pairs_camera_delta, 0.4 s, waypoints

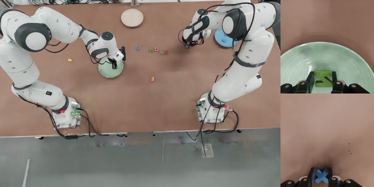R 398 -404 1300, 1 32 95, 83 52 -18, 23. L -199 -217 1220, 1 32 95, 11 94 -32, 30. Camera 1122, 0 -31 -95

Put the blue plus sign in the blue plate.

R: position x=-4 y=-3 z=-6 rotation rx=+0.2 ry=-0.5 rz=-0.1 grip=-23 | L: position x=+0 y=+1 z=+3 rotation rx=+0.1 ry=-0.1 rz=+0.1 grip=-30
